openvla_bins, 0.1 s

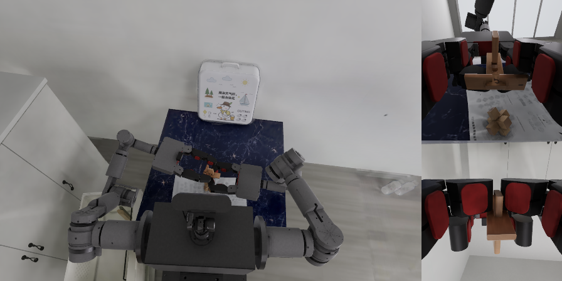R -24 179 1287, -98 -14 17, -21 82 -53, 1. L 0 152 1230, 94 33 -3, -31 83 -46, 83. Camera 1333, 1 -54 -84

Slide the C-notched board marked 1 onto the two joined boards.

128 128 128 128 128 128 0 129 128 128 128 128 128 204
